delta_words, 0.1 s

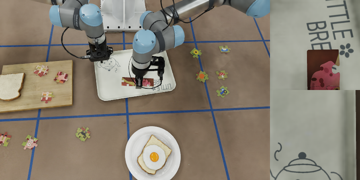R -128 813 529, 0 100 0, -98 0 -18, 0. L 58 816 416, 0 100 0, -3 0 -100, 54. Camera 828, 5 91 41, 100 -5 0

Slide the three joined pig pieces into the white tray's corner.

R right 0 L left 1 up 1 tipaway 0 close 5
